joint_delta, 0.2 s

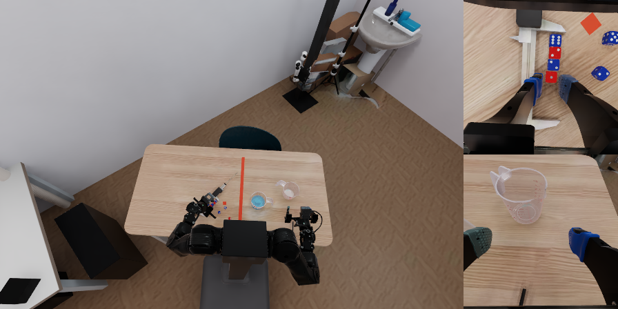R joints -26 35 12 79 29 14 15, 238 -304 101, 87 3 -49, 3 -100 1, 95. L joints -6 -36 26 72 -23 -25 28, 245 183 18, 35 -28 -89, -62 -78 0, 22. Camera -121 39 1347, 47 2 -88, 5 -100 0

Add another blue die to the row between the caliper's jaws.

R500500500500500500500501 L514483486554472502542499
